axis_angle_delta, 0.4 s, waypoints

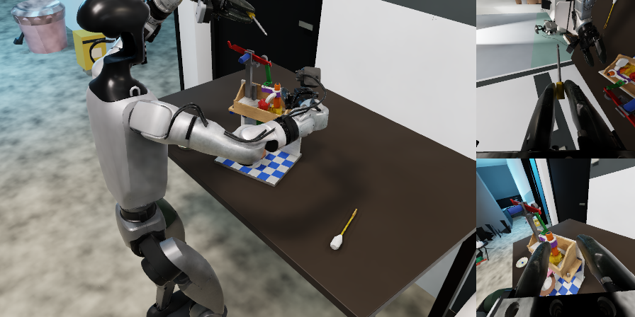R 399 -115 265, 43 89 -14, 90 -44 -4, 40. L 308 -34 459, 57 -75 -32, -14 29 -95, 11. Camera -293 -829 783, 47 65 -60, 81 -58 0

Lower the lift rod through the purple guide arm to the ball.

right position: 0.1 0.1 0.6; rotation: 0.83 -0.54 0.17 1.1; gripper: 4.0
left position: 2.4 -0.8 -3.9; rotation: 0.95 -0.28 0.14 37.0; gripper: 0.0
